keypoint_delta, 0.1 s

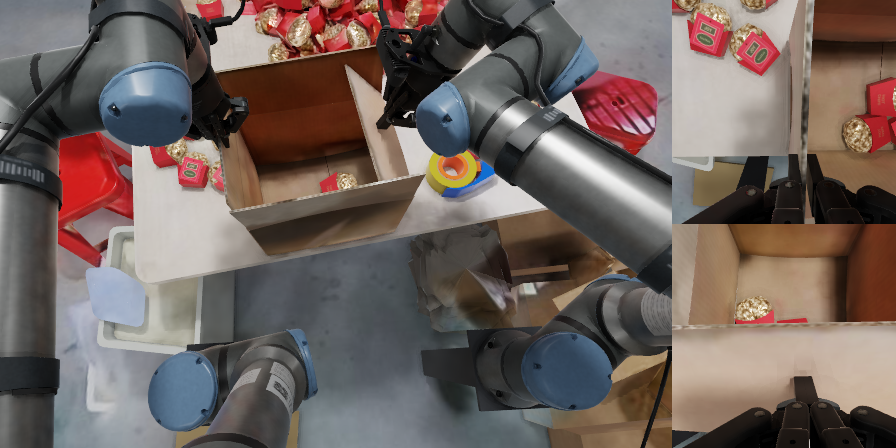R 81 597 402, -41 91 -9, -23 -1 97, 0. L -200 559 345, 1 100 1, 98 -1 19, 7. Camera 879, -1 94 33, 100 1 0

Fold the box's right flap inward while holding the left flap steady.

R487511497501500499501500499 L500500500494500499506500501
